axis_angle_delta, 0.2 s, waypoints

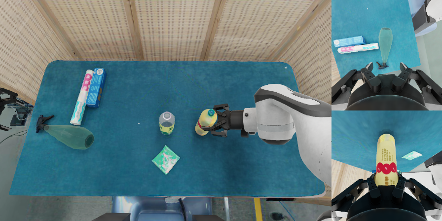R 490 -186 145, 14 84 -52, -98 17 2, 59. L 454 532 255, -4 -17 -98, -97 23 0, 85. Camera 244 -20 890, 36 1 -93, 2 -100 0

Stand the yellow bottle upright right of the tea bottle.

right position: 0.3 0.3 -1.3; rotation: 0.81 -0.56 0.16 1.5; gripper: 2.0
left position: 0.0 0.0 0.0; rotation: 0.61 0.14 0.78 0.7
